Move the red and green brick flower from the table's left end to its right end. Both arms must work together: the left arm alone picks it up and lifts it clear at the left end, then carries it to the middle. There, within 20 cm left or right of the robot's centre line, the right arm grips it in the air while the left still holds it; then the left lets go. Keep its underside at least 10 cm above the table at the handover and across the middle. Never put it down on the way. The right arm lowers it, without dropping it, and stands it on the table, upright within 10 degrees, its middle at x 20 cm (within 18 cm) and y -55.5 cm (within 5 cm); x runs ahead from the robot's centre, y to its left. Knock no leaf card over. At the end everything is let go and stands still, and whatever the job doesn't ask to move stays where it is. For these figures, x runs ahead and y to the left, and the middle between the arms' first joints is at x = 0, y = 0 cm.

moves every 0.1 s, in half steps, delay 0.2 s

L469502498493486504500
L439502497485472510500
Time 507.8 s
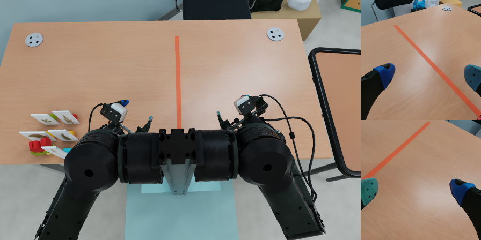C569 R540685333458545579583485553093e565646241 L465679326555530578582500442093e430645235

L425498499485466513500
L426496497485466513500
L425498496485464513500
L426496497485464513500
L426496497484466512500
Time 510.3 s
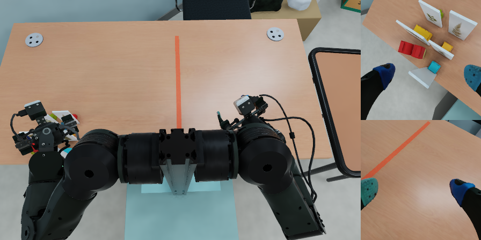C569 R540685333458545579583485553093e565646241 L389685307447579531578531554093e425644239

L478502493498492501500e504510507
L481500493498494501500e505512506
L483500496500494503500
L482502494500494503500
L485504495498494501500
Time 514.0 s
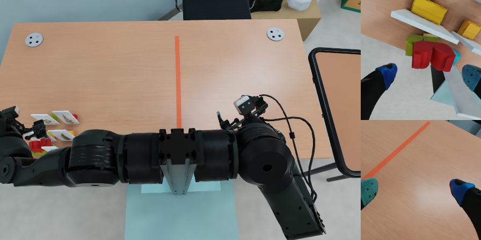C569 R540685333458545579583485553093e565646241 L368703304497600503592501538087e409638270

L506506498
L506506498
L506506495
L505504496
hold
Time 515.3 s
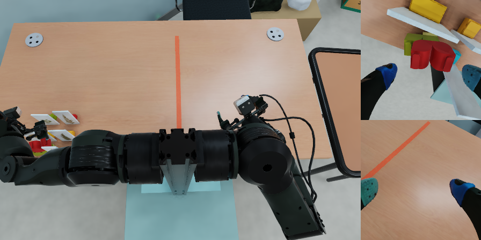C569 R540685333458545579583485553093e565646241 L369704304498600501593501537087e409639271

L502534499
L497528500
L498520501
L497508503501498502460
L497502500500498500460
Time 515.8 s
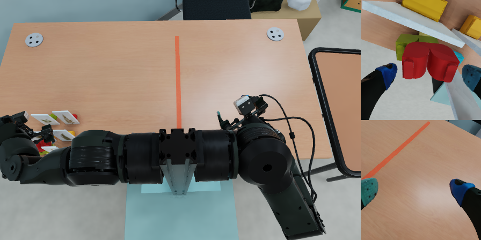C569 R540685333458545579583485553093e565646241 L371711303499600501593501537087e410642272

L497500500500498500460
L498500501501500502460
L498500501501500502460
L497498500500500500460
L498484494501500502490
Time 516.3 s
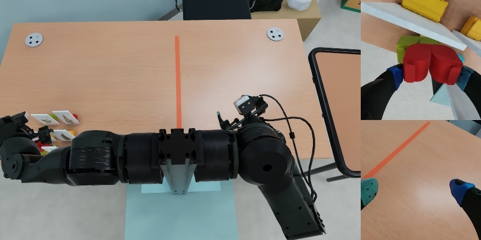C569 R540685333458545579583485553093e565646241 L371712303499600501593501537064e410642272

L498468486501500504490
L493446482498500513490
L494434487499502517490
L498424494499504517490
L499418496499502517490e489448459
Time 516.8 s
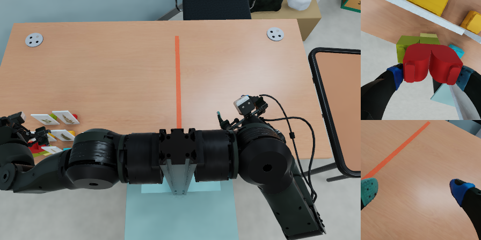C569 R540685333458545579583485553093e565646241 L371705301495600502592504538064e409638264

L498414504500502518490e494458466
L500414503499504517490
L501426507509504516490
L502438509517504517490
L507456508523506517490
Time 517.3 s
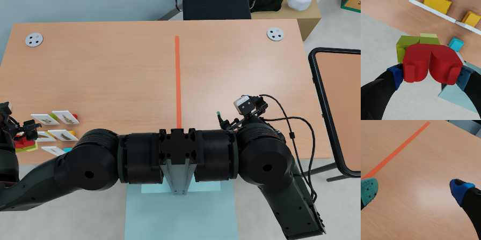C569 R540685333458545579583485553093e565646241 L370683301479598504591518537064e409630253

L507464515530508519490e523502453
L509468513533508519490e526500451
L506466510530508519490
L506468510531508518490
L509466513533510519490
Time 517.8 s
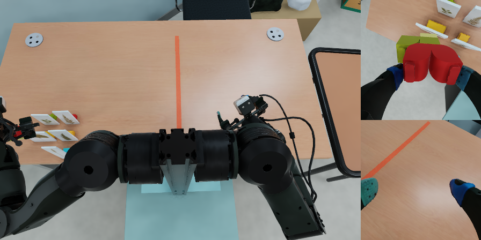C569 R540685333458545579583485553093e565646241 L371674303465589529590523537064e415633243

L507480508519506513490
L504492505505504503490
L501494504
L501494504
L501496504
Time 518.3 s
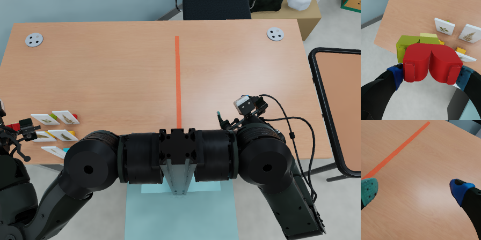C569 R540685333458545579583485553093e565646241 L372671304460581542589525538064e420636238

L500496503
L500496503
hold
hold
hold
hold
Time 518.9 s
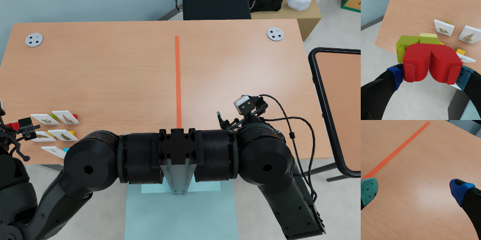C569 R540685333458545579583485553093e565646242 L372671304459581542589525537064e420636237

R494500502502494496500 L526500517503510503490
R488498505503490492500 L550500536507520505490
R482496507505488490500 L564502543510526505490
R481496506505486490500 L564504540510526505490
R480496507505486490500 L567504540508526506490
R481496506505486490500 L562504539508526506490
R481494506506486489500e520496517 L562502539510526505490
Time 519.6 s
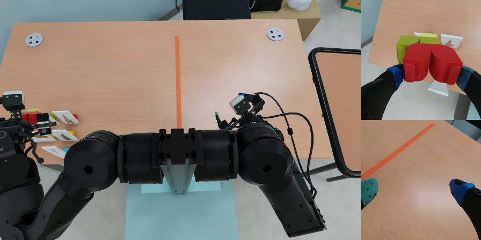C569 R537685334455546577578478559093e567647243 L384670313465576554594528521064e422637236

R481496506506484489500e521494519 L565504539508526503490
R482494507506486492500 L560504536508526503490
R482494507506488492500 L561504534508526506490
R480496507506486489500 L564504534508528506490
R482496507505486490500 L559502531508526503490
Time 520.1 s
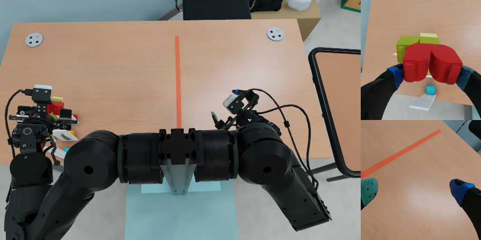C569 R534685335451547573568468566093e570646247 L399671322475571566595532501064e422637236

R482496507505486490500 L559504531507526505490
R482498507505486488500 L566506533508530506490
R484498503504488489500e517494520 L558502527507524505490
R483496504505486490500e520494523 L556504523507524505490
R481496506505484488500 L566506528509530508490
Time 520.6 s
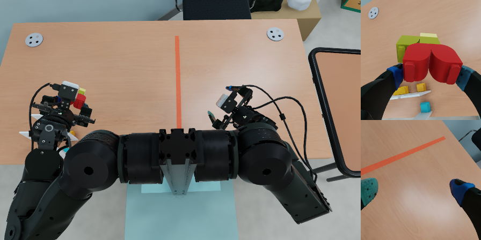C569 R529684337447548570557460571093e572647251 L413673329488566574591538481064e420638238

R485496507505488490500 L554506522507524505490
R484496506505488490500 L554504520507526505490
R480498507505484488500 L562504523507532508490
R485498505505488490500 L548504516504522505490
R485496507505488490500e515494527 L548504516507524505490
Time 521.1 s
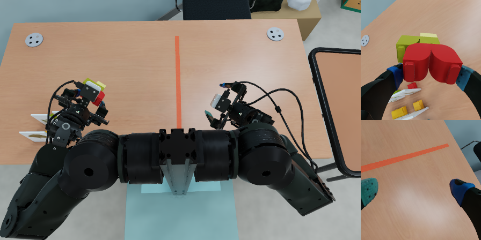C569 R525684339444550566545452575093e574647256 L427675335503562579581544462064e417638242

R480498507507484486500e517494532 L565506518507534508490
R488496508506488489500 L545504512504522505490
R487498506505488490500 L540504510504522505490
R482498507507484486500 L556508513507532508490
R478498508505482485500 L569510509505538509490
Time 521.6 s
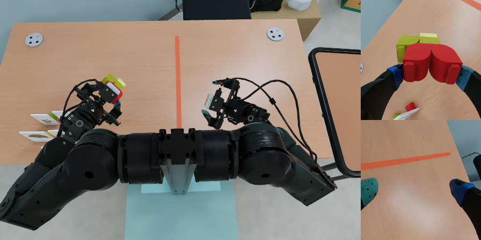C569 R521683340441552561532445577093e577647262 L440676338518559579568550447064e413637249

R478498508505484485500e510496539 L566510506504538507490
R477498510507486486500e510496539 L566508503504540507490
R477500510507488486500 L562508502505538509490
R475500511505490488500 L562508502505538509490
R471500509504494489500 L562508502504538507490
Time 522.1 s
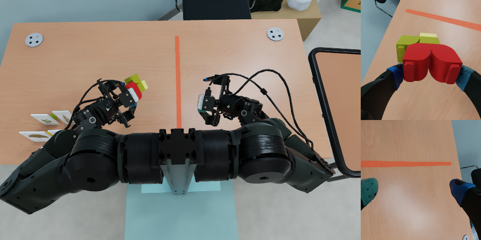C569 R516683342440557556514439578093e577648269 L457678340540559571543557429064e411639258

R470502508501498492500e492508531 L559506502505534506490
R473502505500498494500e498502531 L549504502504528505490
R478498506 L541502502503524503490
R488498505 L522500504504514502490e495498525
R489500502500502497500 L521502503503510500490e493492525
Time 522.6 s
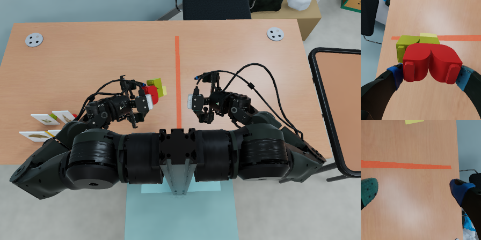C569 R510684344443561555505436577093e575650276 L471680339556560557513561422064e412644266

R489502502e500498518 L518502503503510503490
R486500502e501496520 L520500504501510502490
R490498504502500499500 L517500504501510502490
R495500504 L518500503503510500490
R491502502500502497500 L518500503503510500490e497492524
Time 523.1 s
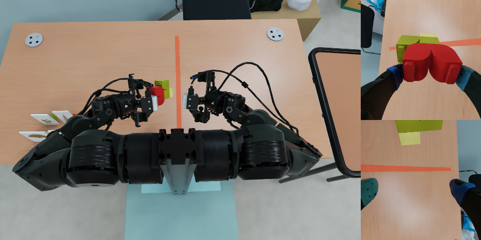C569 R507684344444562555505436577093e575651279 L475681339560561552506562421064e412644270

R490500504 L520502501501510502490e494490526
R491498502e503494516 L511500504501506502490
R496500501e506490513 L504498505
L501500504
hold
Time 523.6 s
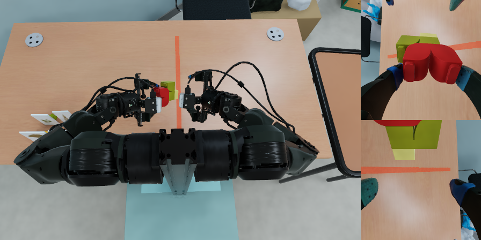C569 R505684345445562556505436576093e574652281 L479681339563562548499562422064e412644274

hold
hold
hold
hold
hold
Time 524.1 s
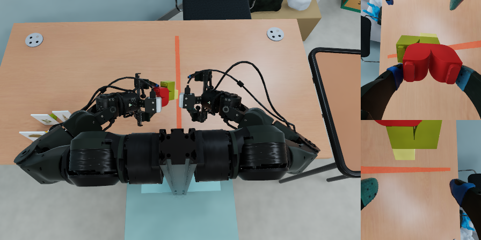C569 R505684345445562556505436576093e573652282 L479682339563562548499562422064e412644275

R474506507497502497494
R454512514498504494494
R451504508
R466506506497500497500
R467506508498502494500e472512529
R461502504500502497500e472510529
R474500504
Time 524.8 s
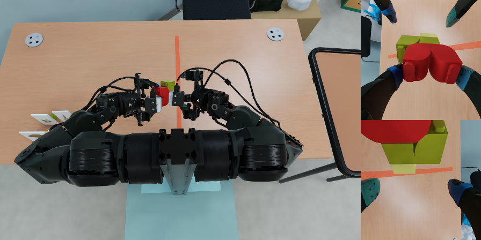C569 R498686347450566556505437578088e567656286 L479681339563561548499562422064e412644275

R479502503499502498500
R481502506
R477500501502500499500
R481500503500502497500
R480500501e484500519
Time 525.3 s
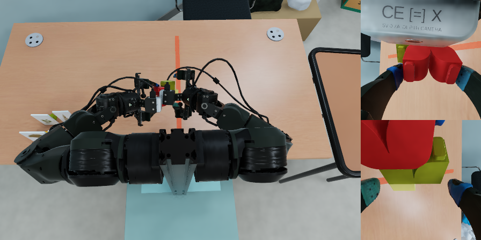C569 R493687349454567557505437578088e561658291 L479681339563561548499562422064e412644275

R481498503500500497500e487498519
R486500502
R489498499500500500460
R493498498501500502460
R494498500501500502460
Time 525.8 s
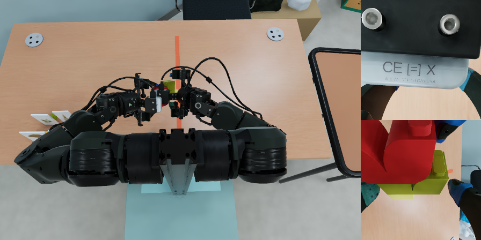C569 R490687349456569558504437578073e559659293 L479681339563561548499562422064e412644275

R493498498500500503460
R493498498500498503460
R493498498500498503460
R494498500
R494498500
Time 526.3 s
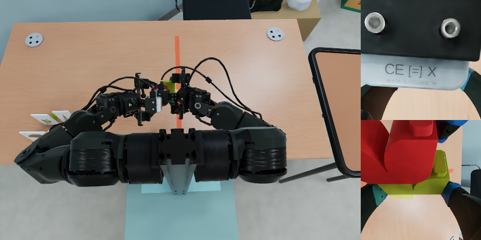C569 R490687349456569558504437578064e558659293 L479681339563561548499562422064e412644275

R496498498
R496498498
R496498498
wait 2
L502500499500500500528
L502500499500500500528
L500500500500500500523
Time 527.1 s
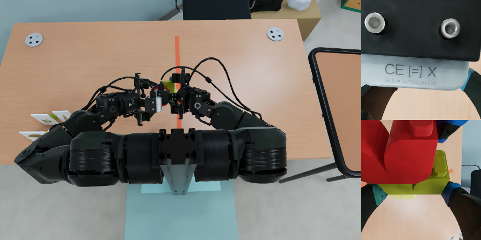C569 R489687349456568558504437578064e558659293 L479682339563562548499562422068e412644275

R507502502 L497500500500500500505
R506502500
R506502500
R503502500
R531500499503512503490 L489496496
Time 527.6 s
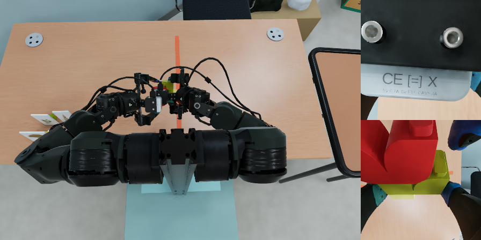C569 R489687349455568558505437578064e559659292 L479681339563561548499562422091e411643274

R558498500507522508490 L478490493
R575500498508528509490 L475486490
R571498497508530512490 L478486490
R573498495509530513490 L481488490
R575498496510532515490 L484490490e482460497
